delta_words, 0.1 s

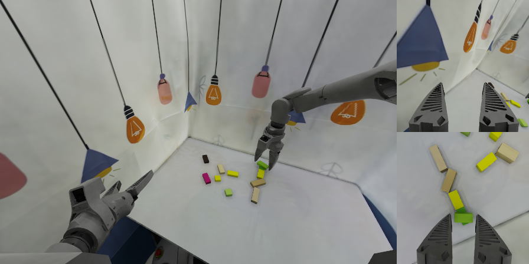R 350 553 532, 0 100 0, -59 0 81, 74. L -235 417 328, 0 38 93, 95 -30 12, 119. Base. Camera 588, 0 55 84, 100 1 0

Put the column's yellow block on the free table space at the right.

R right 1 up 4 near 1 tipaway 0 open 2 L right 0 B500500500
